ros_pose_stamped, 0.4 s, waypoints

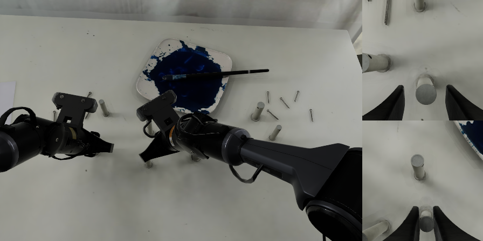R 322 34 61, 39 30 -87, 61 -79 0, 13. L 303 216 66, 37 -7 -93, -18 -98 0, 39. Camera 4 0 716, 49 -1 -87, 2 -100 2
right_pose: {position: {x: 0.3218, y: 0.0343, z: 0.0610}, orientation: {x: -0.915, y: -0.311, z: -0.243, w: 0.083}}
right_gripper: {position: 0.0130}
left_pose: {position: {x: 0.3028, y: 0.2164, z: 0.0662}, orientation: {x: 0.977, y: -0.091, z: 0.191, w: 0.017}}
left_gripper: {position: 0.0393}

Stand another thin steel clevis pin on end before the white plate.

right_pose: {position: {x: 0.3198, y: 0.0323, z: 0.0530}, orientation: {x: -0.915, y: -0.309, z: -0.247, w: 0.080}}
right_gripper: {position: 0.0000}
left_pose: {position: {x: 0.3069, y: 0.2144, z: 0.0522}, orientation: {x: 0.978, y: -0.089, z: 0.189, w: 0.018}}
left_gripper: {position: 0.0397}
